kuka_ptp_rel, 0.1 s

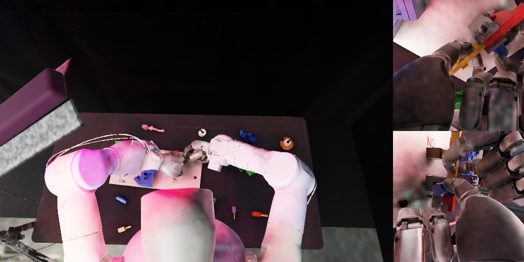R joints 99 -21 -47 74 -8 5 -2, 441 14 59, -44 71 -54, -70 10 71, 13, tips -47 -78 196, -45 -99 196, -28 -74 101, -8 -76 93, 11 -84 84. L joints 116 -12 -67 87 -131 -40 4, 411 49 55, 32 -8 -94, -12 -99 4, 6, tips -42 88 189, -43 102 189, -28 79 96, -7 80 91, 12 87 82. Camera 74 -35 1201, 41 -1 -91, -3 -100 0

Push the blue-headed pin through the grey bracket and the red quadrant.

R: PTP_REL {A1 -0.07, A2 0.21, A3 0.09, A4 -0.14, A5 0.10, A6 -0.04, A7 -0.09}
R: GRIP(0.0)
L: GRIP(0.0)
